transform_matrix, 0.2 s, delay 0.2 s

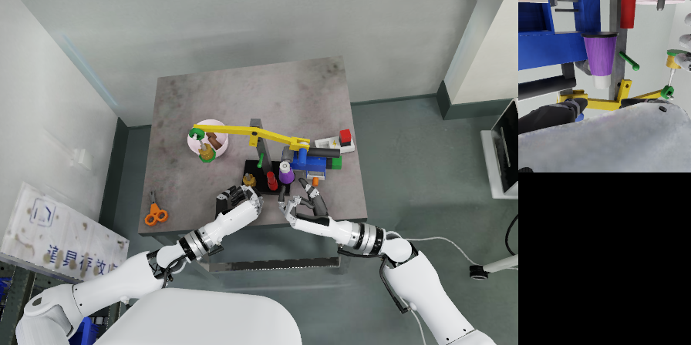R 477 -54 152, 88 47 5, -47 88 1, 34, tips -39 123 190, -45 174 208, -50 121 152, -70 125 143, -91 130 136. L 505 78 56, 95 -3 -32, -3 -100 1, 41, tips 21 90 202, 22 167 214, 33 118 159, 55 122 155, 77 127 151. Camera 123 -129 908, 44 18 -88, 9 -98 -15
right matrix: 0.043 -0.469 0.882 0.477 0.031 0.883 0.468 -0.054 -0.999 0.007 0.052 0.152; gripper: 0.034; thumb: -0.039 0.123 0.190; index: -0.045 0.174 0.208; middle: -0.050 0.121 0.152; ring: -0.070 0.125 0.143; little: -0.091 0.130 0.136
left matrix: 0.324 -0.026 0.946 0.505 0.005 -1.000 -0.029 0.078 0.946 0.014 -0.324 0.056; gripper: 0.041; thumb: 0.021 0.090 0.202; index: 0.022 0.167 0.214; middle: 0.033 0.118 0.159; ring: 0.055 0.122 0.155; little: 0.077 0.127 0.151

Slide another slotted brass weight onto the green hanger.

right matrix: 0.042 -0.468 0.883 0.477 0.030 0.884 0.467 -0.054 -0.999 0.007 0.051 0.152; gripper: 0.038
left matrix: 0.337 -0.056 0.940 0.513 -0.004 -0.998 -0.058 0.073 0.942 0.016 -0.336 0.046; thumb: 0.021 0.091 0.202; index: 0.022 0.166 0.214
